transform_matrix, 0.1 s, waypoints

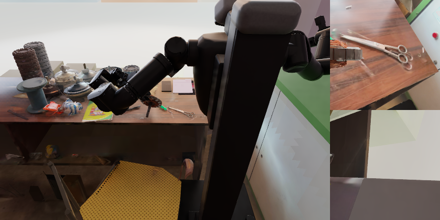R 593 -541 321, 70 42 -57, 50 -87 -3, 92. L 245 366 137, 24 -70 -67, -85 19 -50, 12. Camera -826 238 800, 82 3 -57, 4 -100 0
right matrix: 0.509 0.497 0.703 0.593 0.264 -0.867 0.423 -0.541 0.820 -0.029 -0.572 0.321; gripper: 0.092
left matrix: -0.475 -0.847 0.239 0.245 -0.686 0.186 -0.704 0.366 0.551 -0.498 -0.669 0.137; gripper: 0.012

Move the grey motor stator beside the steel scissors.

left matrix: -0.483 -0.836 0.259 0.249 -0.685 0.178 -0.706 0.364 0.545 -0.519 -0.659 0.145; gripper: 0.000
